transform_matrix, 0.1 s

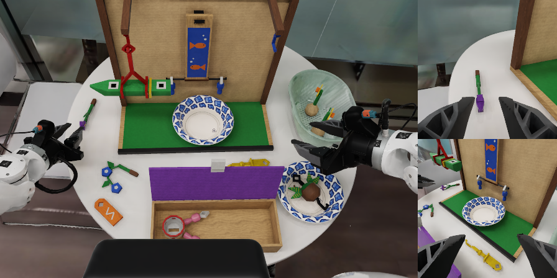R 388 -267 253, 67 58 -47, 65 -76 0, 55. L 535 278 70, 89 -27 -38, -29 -96 0, 25. Camera 3 -3 847, 53 -8 -84, -6 -100 6
right matrix: 0.356 0.655 0.666 0.388 0.312 -0.756 0.576 -0.267 0.881 0.002 -0.474 0.253; gripper: 0.055
left matrix: 0.364 -0.287 0.886 0.535 -0.105 -0.958 -0.267 0.278 0.925 0.004 -0.379 0.070; gripper: 0.025

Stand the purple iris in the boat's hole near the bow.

right matrix: 0.356 0.655 0.666 0.388 0.312 -0.755 0.576 -0.267 0.881 0.002 -0.474 0.253
left matrix: 0.367 -0.253 0.895 0.534 -0.092 -0.967 -0.236 0.281 0.926 0.004 -0.378 0.058; gripper: 0.026
